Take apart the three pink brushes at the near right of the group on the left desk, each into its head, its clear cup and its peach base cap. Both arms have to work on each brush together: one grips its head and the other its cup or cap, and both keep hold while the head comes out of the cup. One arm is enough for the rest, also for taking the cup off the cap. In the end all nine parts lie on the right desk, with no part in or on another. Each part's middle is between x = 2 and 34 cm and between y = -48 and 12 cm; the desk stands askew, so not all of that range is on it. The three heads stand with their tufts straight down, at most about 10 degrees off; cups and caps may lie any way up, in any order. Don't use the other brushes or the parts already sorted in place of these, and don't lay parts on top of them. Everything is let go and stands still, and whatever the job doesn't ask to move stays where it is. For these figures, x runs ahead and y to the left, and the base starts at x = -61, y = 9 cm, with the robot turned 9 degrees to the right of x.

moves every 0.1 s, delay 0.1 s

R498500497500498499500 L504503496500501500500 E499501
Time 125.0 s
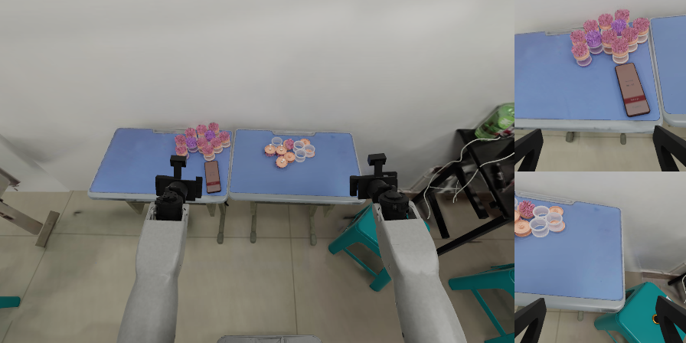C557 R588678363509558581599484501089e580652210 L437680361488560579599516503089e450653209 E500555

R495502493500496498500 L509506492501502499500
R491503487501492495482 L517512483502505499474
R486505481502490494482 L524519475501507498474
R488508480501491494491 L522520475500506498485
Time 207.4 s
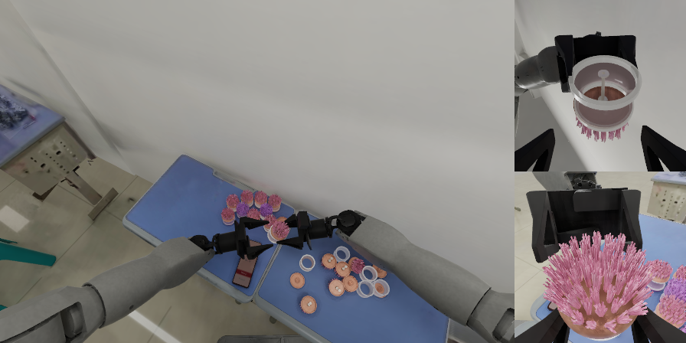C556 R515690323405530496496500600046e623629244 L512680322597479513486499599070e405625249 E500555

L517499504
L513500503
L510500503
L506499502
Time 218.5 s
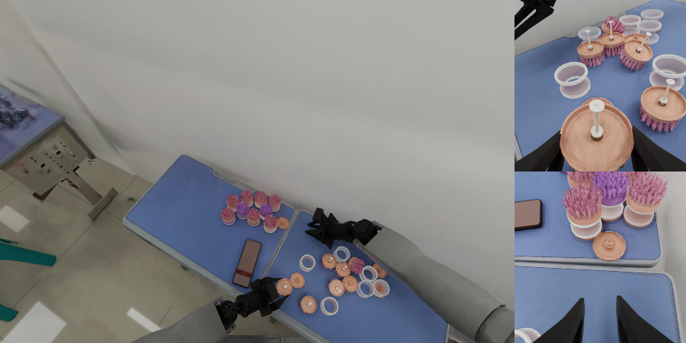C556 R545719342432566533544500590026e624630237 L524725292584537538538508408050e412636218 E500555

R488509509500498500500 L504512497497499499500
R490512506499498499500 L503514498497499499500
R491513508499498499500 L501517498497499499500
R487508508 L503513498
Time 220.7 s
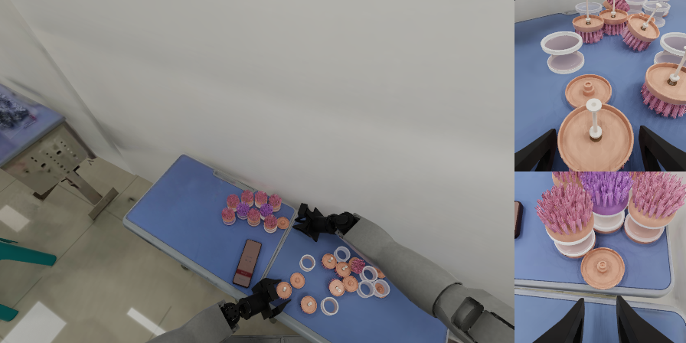C556 R536729348432567530541501591026e609635248 L525735291585538538541500409066e419640218 E500555

R483508510 L486483495499498501500
R481508511 L484475497499494501500
R481506510 L485474498499492501500
R486504508 L491477497499494501500
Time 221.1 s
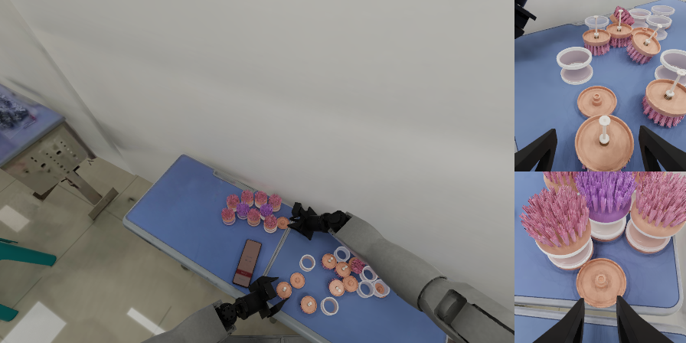C556 R531732351432567530541501591026e603636251 L522727291582538542545501411066e413637215 E500555

R492504506 L494482499499494501500
R495502504 L497483501499494500500
R498502503 L498485501500495500500
R498502502 L498489499500496500500
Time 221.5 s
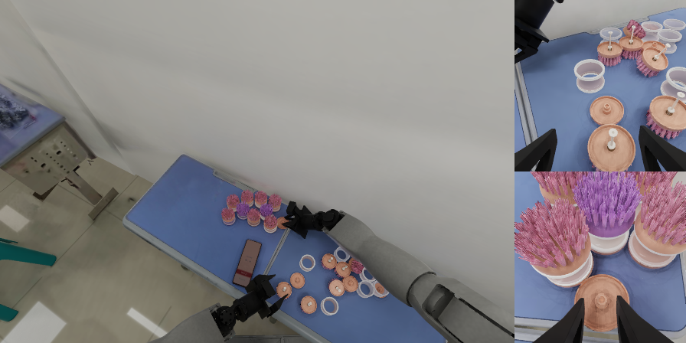C556 R527733353431566530540501591026e599636253 L520719292578539549553501415066e408634212 E500555

R498502502 L496493499499496501500
R496501502 L496494500499497501500
R497500502 L498495499
R498499502 L498495500500498500500
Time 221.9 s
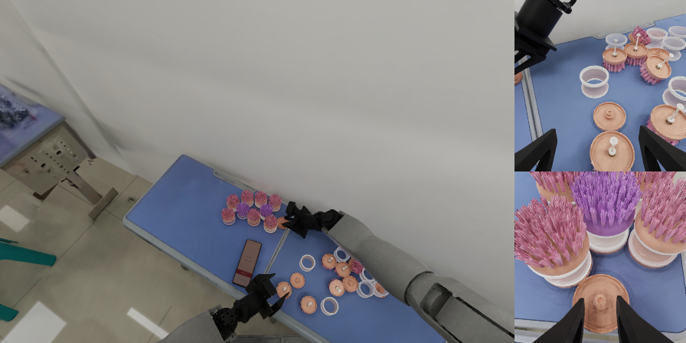C556 R527734353431567530541501591026e598636254 L520716293576539552556501417066e407633210 E500555

R499500501 L497495501499497500500
L498494500499497500500
L498496499
L498499498e501500493
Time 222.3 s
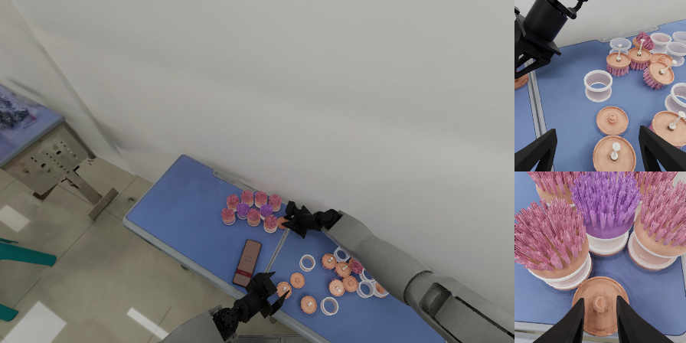C556 R527734353431566530541501591026e598636254 L520714293574539554559500419066e406633209 E500555

L497501498e501500494
L499501497
L501501496
L500501497
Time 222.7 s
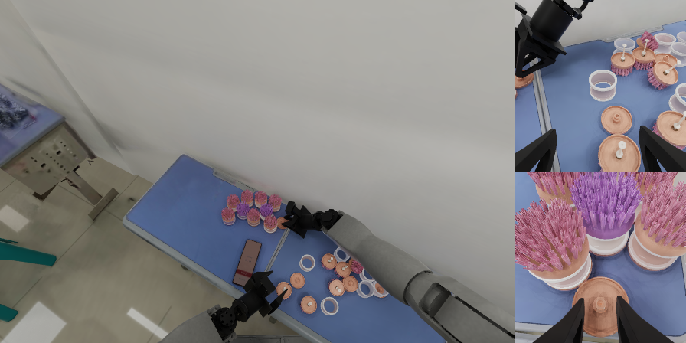C556 R527734353431566530541501591026e598636254 L519713294573540555560500420066e406633208 E500555

L500501497
L500501497
L500500497
L500500498
L500500498
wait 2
R499501501 L500500501500498500500
R498502501 L499501504500495500500
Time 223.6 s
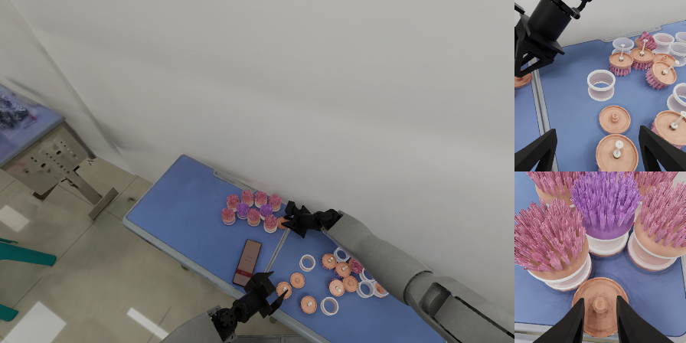C556 R527734353431566530541501591026e598636254 L519713294574540555560500420066e407633208 E500555

R496504502500499500494 L497501509499490501500
R495505502500499500494 L498500513499486501500
R494505502 L498499515499483501500
R494504502 L499500515498481500500
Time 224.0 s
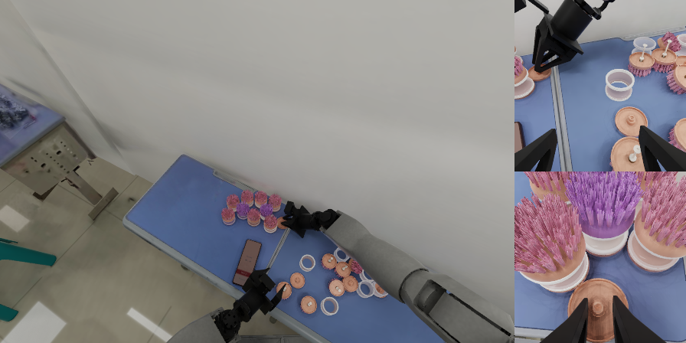C556 R526736354432567530540501591020e595636255 L516714298564541565571502430066e409634205 E500555

R495504501500500500487 L499500516497480500500
R497502501500500500487 L500500517498480500500
R499501500500500500495 L500500516498481500500
R501502499 L501500513498484499500
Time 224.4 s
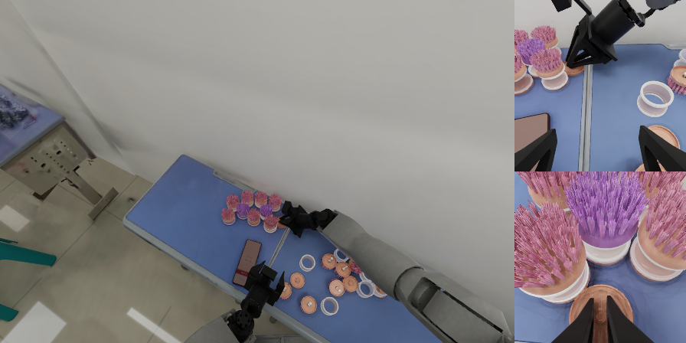C556 R524737355431566530540500592011e593637257 L515713306543543579588502452066e418638201 E500555

R501502499 L500502510498487499500
R501502498 L499502508499490500500e520506492
R501502498 L497502507499491500500
R502502499 L497502506499491500500
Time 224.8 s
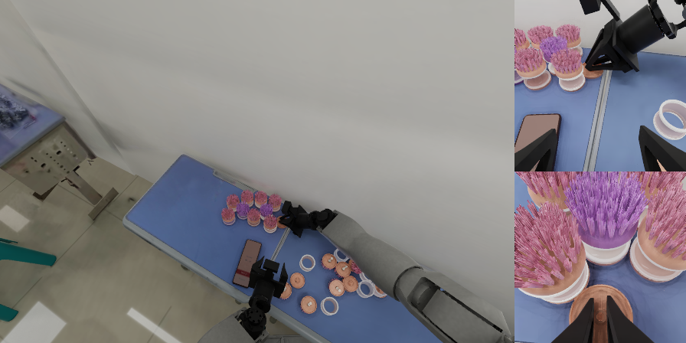C556 R524737355431566530540500592011e593637257 L514713310529544585595500468066e426641198 E500555

L500502505498492500500
R501501499 L501502503499495500500
R501501499 L500501504499495500500
R501501499 L497502506499494500500
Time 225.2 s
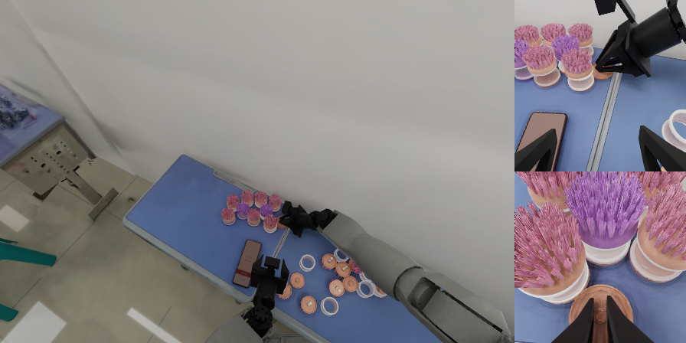C556 R524737355431566530540500592010e593637257 L514713312521545587597500476066e431643197 E500555

R501501499 L497501505499496500500
R501502499
R501501499
hold
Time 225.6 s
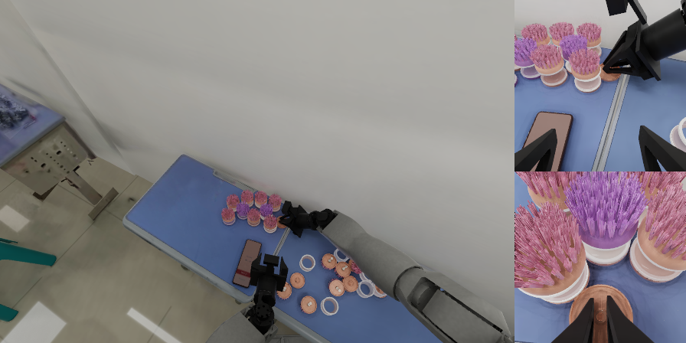C556 R524737355431566530540500592010e593636257 L513713314518546587598500480066e433643197 E500555

hold
R501500500 L499503503500498500500
R502499500 L499506506500496500500
R506495499 L499514516500494500500
R508491499 L500520524500492500500
R514484497 L500522532500492500500
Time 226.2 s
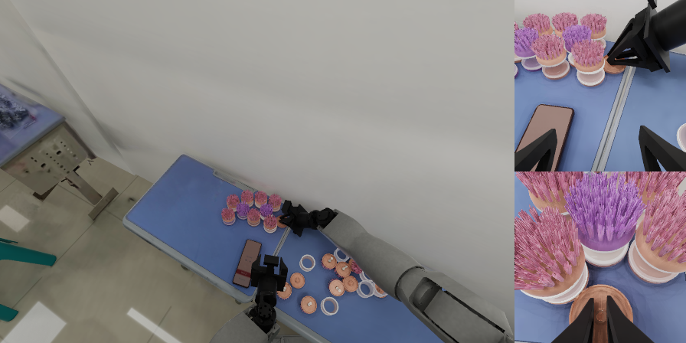C556 R524735356431566530540500592010e595636256 L512719315513548587599501485066e437644198 E500555

R519480494 L502519535500494499500
R523478491 L503513528500497499500
R525479493 L502507520
R521481495 L502503514
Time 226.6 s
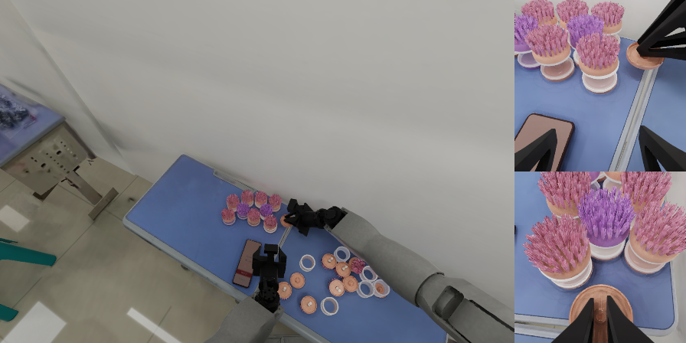C556 R529727353431567530539499592010e604635252 L512726325507548587600500492066e446647205 E500555

R514486497 L501503510
R510488498 L499504507
R507488498 L501501507
R507489498 L501499507
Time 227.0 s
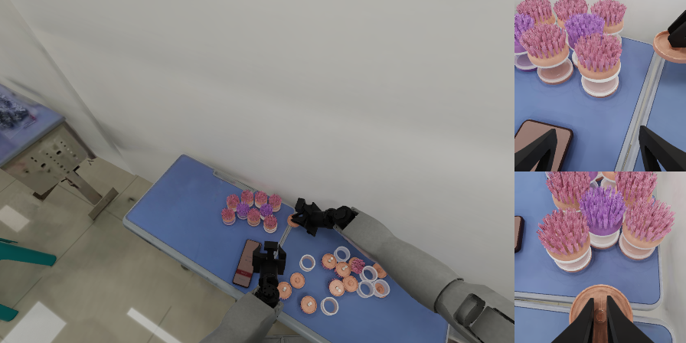C556 R534723351432567530539499592010e612633249 L512728327507548587600501492066e448647208 E500555

R509491499 L501499506
R509492500 L500499506
R508492500 L500500506
R507493500 L500500505e506501501
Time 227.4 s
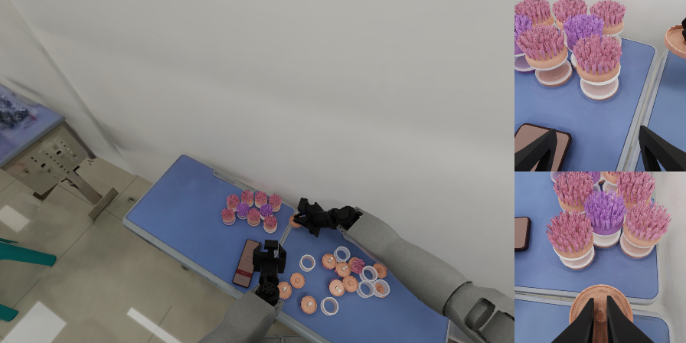C556 R536720349432567530539499592010e615632247 L512728329507548587600501492066e448647209 E500555

R507493501 L501499505
R505495501 L501499503
R503496502 L502499501
R502497503
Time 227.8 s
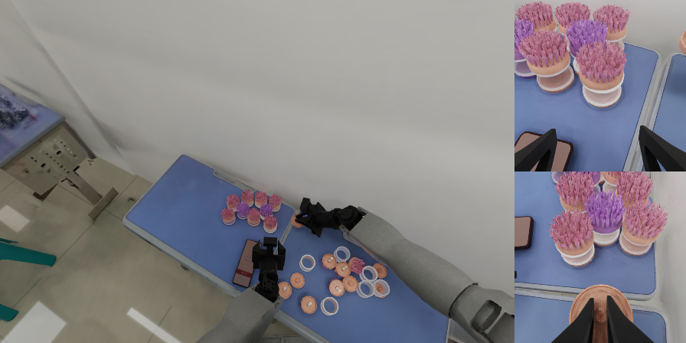C556 R537719349432567530539499592010e617632246 L512728331506548588600500493066e449648209 E500555

R502497503
R502497503
R502497503
R502497503
R501498502
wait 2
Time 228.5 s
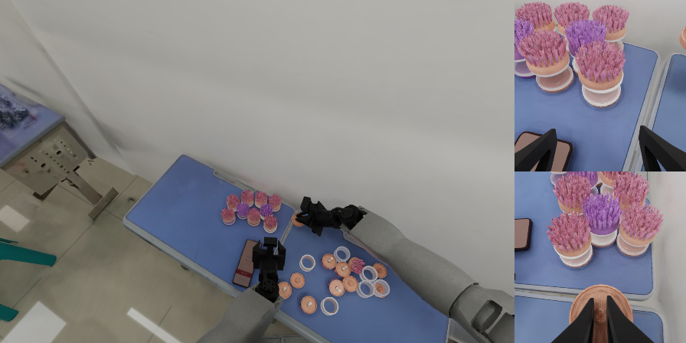C556 R537718349431566530540500592010e617632245 L512728331506548588600500493066e450648209 E500555

hold
R502498494500501500500 L500501501
R504497489500503500500 L500502502
R508496476500505500500 L500503504
R512497465499507499500 L501503506
R511499466499506500500 L501501507
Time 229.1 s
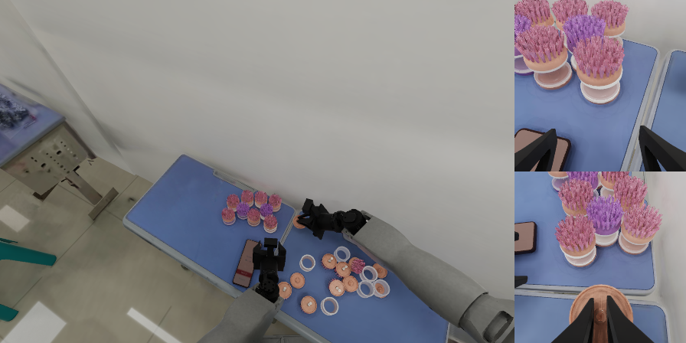C556 R538715345433566534545499589010e621631240 L512729330506548587600500493066e450648210 E500555

R511502465499506500500 L501501509
R511501466500507500500 L501502509
R509497462500507500500 L500503509
R508502471499505499500 L500501507
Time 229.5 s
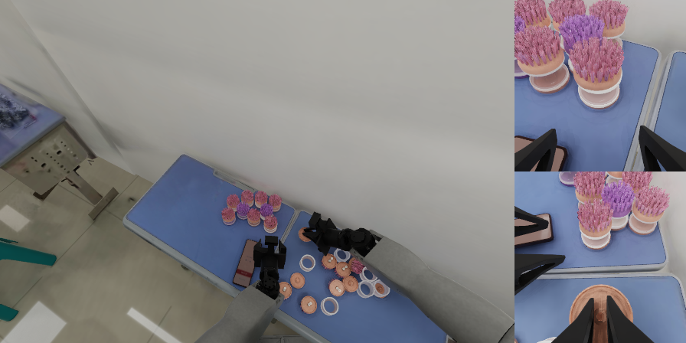C556 R542713333436565541553499584010e628630227 L513730333507548587600500492066e452648212 E500555

R509505470498505499500 L500501507
R510503468499507500500 L500502507
R510499465501508501500e509494462 L500503509
R509503472500505500500e505496471 L500501507
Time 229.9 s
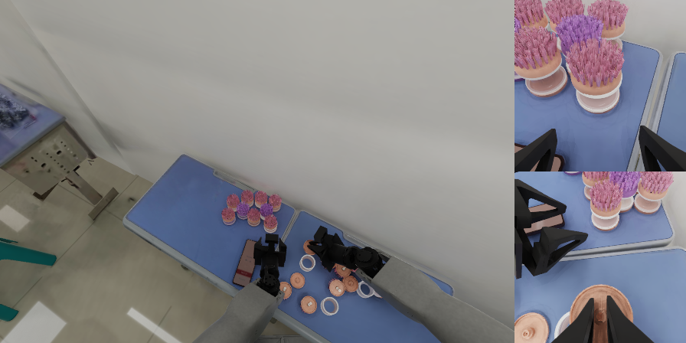C556 R546713322441566546561500579010e632628217 L513731335507548587600501492066e453648214 E500555

R507508465498505500500 L500501508
R507504464499507500500 L500502508
R510500464501508500500 L500503508
R508502472500505500500 L500501507
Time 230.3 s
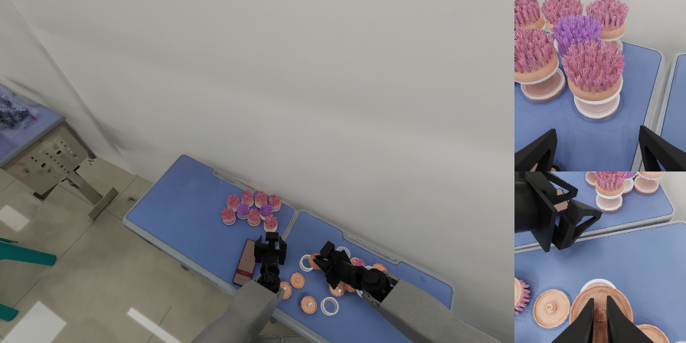C556 R550714310445566551568500573010e634626205 L514732337507548587600501492066e454648216 E500555

R507505468499505500500 L500501508
R509502468500507500500 L500503508
R509499465500508501500 L499503509
R508502472499505500500 L499501508
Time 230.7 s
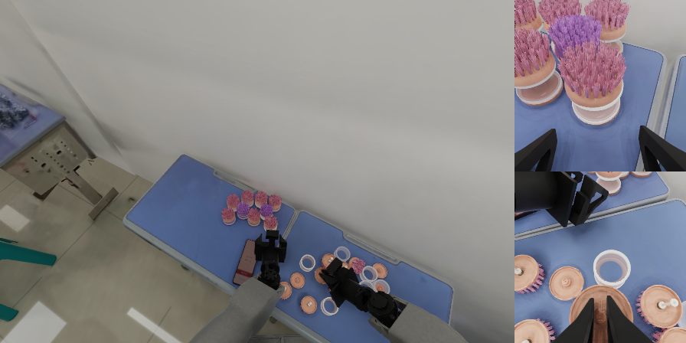C556 R553715299450566556575500566010e637622195 L514733339507548587600501492066e456648218 E500555

R507505468499505500500 L499501508
R509502468500507500500 L500503509
R510500465501508500500 L500504509
R507502471500505500500e500491476 L500501508
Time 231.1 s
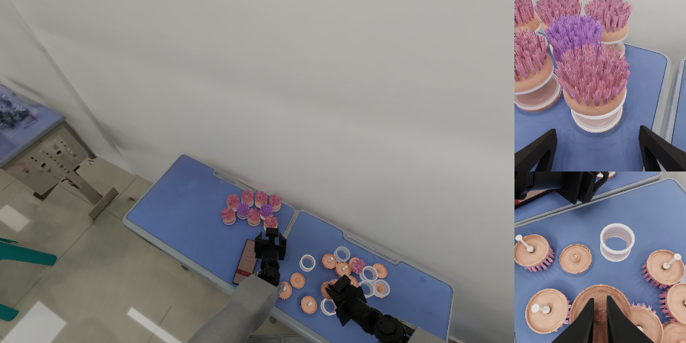C556 R557715288456566561581500559010e639618187 L514734341507548587600501492066e457648220 E500555

R505508468499505501500e496493476 L500501509
R507508469500507501500 L499503509
R507510466500508500500 L499504510
R506515471499506500500 L499501509
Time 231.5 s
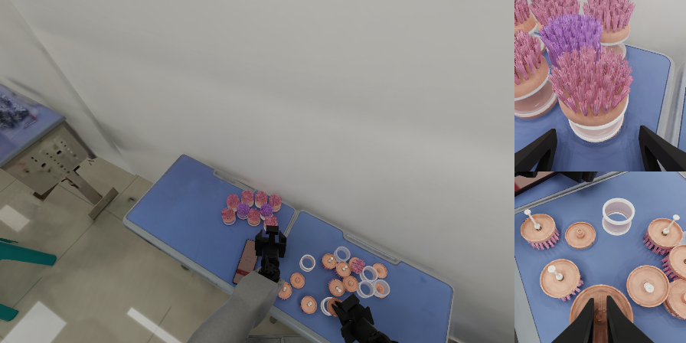C556 R560717277461566564586500552010e638615178 L514736344507548587600501492066e459648223 E500555

R502518476499504501500 L500500508
R502517485500504500500 L500501506
R500512489501503500500 L499501504
R499509491 L499500504
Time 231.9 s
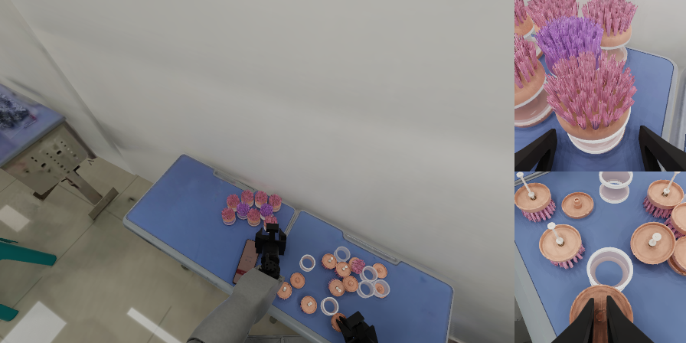C556 R563724268466567566589500546010e636614172 L514736346507548587600501492066e460648225 E500555

R498509493500501500500 L499500503
R498509494 L498500503
R497509494500501501500 L499500503
R496508494 L499500503
